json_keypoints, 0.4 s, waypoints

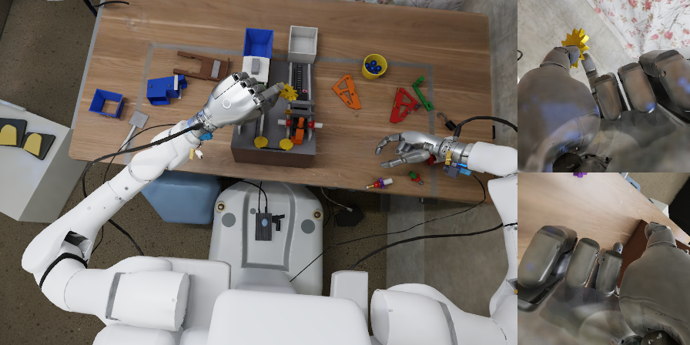R 359 -302 130, -49 60 -63, -82 -7 56, 40, tips -64 -136 237, -61 -188 238, -29 -143 139, -8 -144 134, 11 -149 126. L 430 23 373, 64 -62 -45, 40 -23 89, 4, tips -58 159 216, -58 173 218, -33 153 124, -12 156 120, 8 161 112. Camera 107 43 1037, 20 2 -98, 8 -100 0
{"right": {"points": [417.7, -374.6, 206.2, 384.0, -300.3, 113.3, 334.9, -304.6, 146.8], "thumb": [-64.1, -136.4, 237.0], "index": [-61.3, -187.7, 238.1], "middle": [-29.1, -142.9, 139.1], "ring": [-8.3, -143.5, 134.2], "little": [11.3, -148.9, 126.0]}, "left": {"points": [353.3, 97.5, 427.5, 435.0, 20.3, 383.9, 425.2, 25.9, 362.3], "thumb": [-57.6, 159.4, 215.6], "index": [-58.2, 173.1, 217.6], "middle": [-32.9, 153.4, 123.6], "ring": [-11.7, 155.9, 119.9], "little": [8.2, 161.3, 112.3]}}

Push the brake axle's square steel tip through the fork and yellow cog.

{"right": {"points": [403.9, -409.2, 167.9, 367.4, -339.4, 72.8, 321.1, -339.6, 108.3]}, "left": {"points": [353.2, 97.4, 427.5, 434.1, 20.8, 381.9, 426.0, 25.4, 364.2], "thumb": [-57.6, 159.3, 215.7], "index": [-58.2, 173.2, 217.6], "ring": [-11.7, 156.0, 119.8]}}
